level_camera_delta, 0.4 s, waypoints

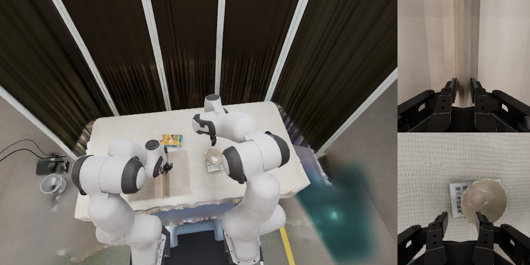R 55 1107 656, 2 98 -17, 11 -17 -98, 42. L -246 1214 505, 0 100 0, 99 0 11, 22. Camera 1256, -2 84 54, 100 3 0

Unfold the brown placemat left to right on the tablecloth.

R500500500500500500500 L499512500500500500551
